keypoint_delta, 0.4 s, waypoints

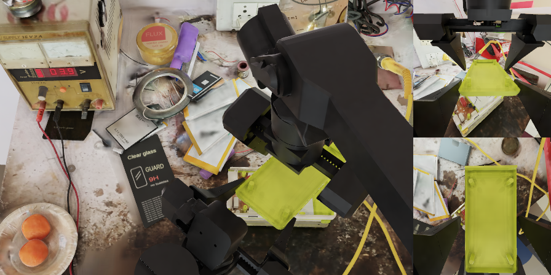R 114 537 243, 14 99 7, 73 -6 -68, 86. L 69 536 195, 67 17 72, 74 -6 -67, 73. Camera 683, 0 88 48, 100 0 0

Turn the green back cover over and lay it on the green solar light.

R496476498501500501501499501 L500500500495508503505492497
